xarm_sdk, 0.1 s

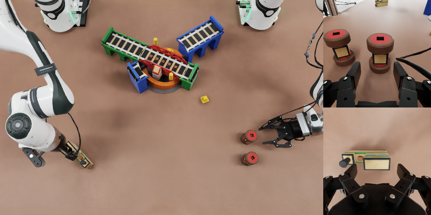R 695 -373 96, 0 0 -100, -69 -72 0, 87. L 639 443 51, 15 -94 -32, -99 -15 -1, 56. Camera 859 22 1059, -33 -1 -94, 0 100 -1
right.set_servo_cartesian([695.3, -373.3, 95.8, -180.0, -0.2, -43.8])
right.set_gripper_position(849)
left.set_servo_cartesian([639.3, 443.0, 50.8, -177.5, -71.4, -83.6])
left.set_gripper_position(542)

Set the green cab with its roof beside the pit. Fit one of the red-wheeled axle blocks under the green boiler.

right.set_gripper_position(850)
left.set_servo_cartesian([633.8, 440.7, 52.2, -179.0, -71.1, -83.0])
left.set_gripper_position(538)
